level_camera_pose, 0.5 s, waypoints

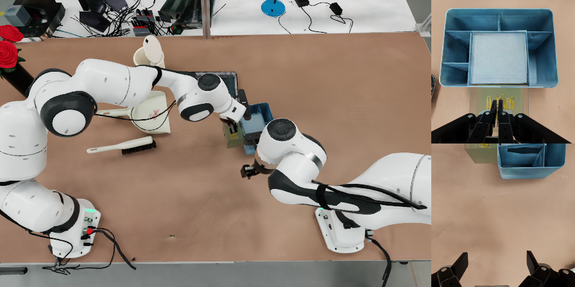R 162 955 308, 1 100 0, 98 -1 20, 88. L 80 1032 546, 28 96 5, 19 0 -98, 6. Camera 1141, 0 91 41, 100 0 0
R541739327501600500598499520088 L520758387528596505519500402006

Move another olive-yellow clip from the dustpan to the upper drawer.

R541739327501600500598499520089 L521765386530595506520500402020
